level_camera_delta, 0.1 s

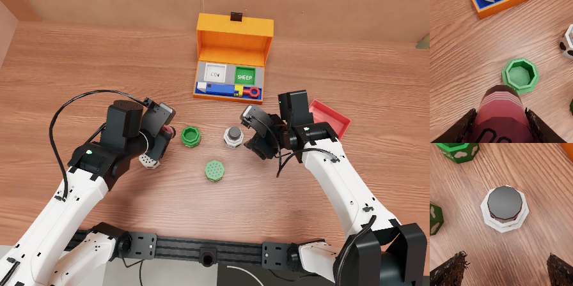R 115 699 252, -44 85 30, 56 0 83, 62. L -131 656 249, 35 78 52, 83 0 -55, 36. Camera 814, 1 95 32, 100 -1 0

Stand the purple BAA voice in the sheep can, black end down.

R500500501500502500501 L500499500500500500493
